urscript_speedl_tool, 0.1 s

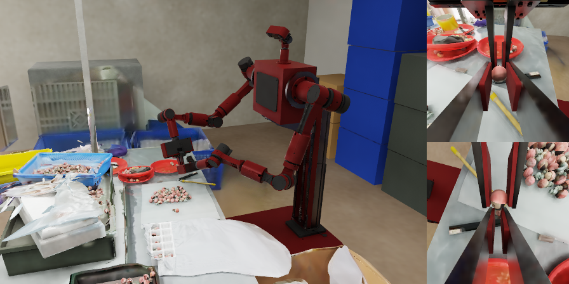R -161 796 1791, 24 91 -34, -82 0 -57, 7. L -145 787 1767, -52 43 74, 82 1 57, 16. Camera 868, 0 34 94, 100 0 0

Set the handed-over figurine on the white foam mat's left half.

speedl(in_tool([-0.001, 0.004, 0.000, 0.00, 0.00, 0.00]), a=5) # right
rq_move(127) # right
speedl(in_tool([0.000, 0.000, 0.000, 0.00, 0.00, 0.00]), a=5) # left
rq_move(236) # left
